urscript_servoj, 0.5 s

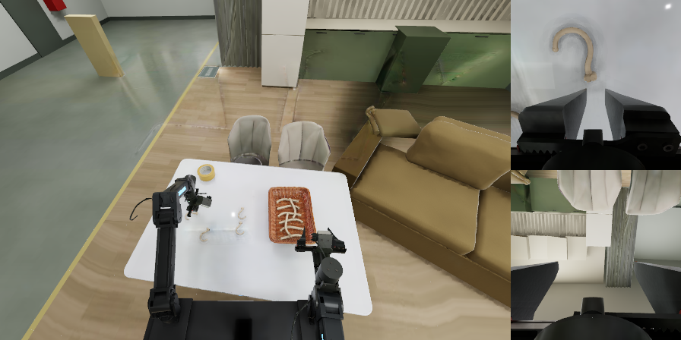R joints -6 6 0 -1 -2 -2, 247 -269 322, 99 -7 -13, 7 100 -3, 86. L joints 6 157 120 -51 1 101, 500 303 47, 3 -1 -100, 99 -10 3, 21. Camera -90 -53 1052, 66 2 -75, 1 -100 -1
servoj([-0.1083, 0.1027, -0.0007, -0.0147, -0.0286, -0.0416]) # right
rq_move(0) # right
servoj([0.0993, 2.7488, 2.0988, -0.8817, 0.0169, 1.7671]) # left
rq_move(193) # left

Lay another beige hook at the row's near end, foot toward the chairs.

servoj([0.1330, 2.7834, 2.1444, -0.9226, 0.0043, 1.9129]) # left
rq_move(189) # left
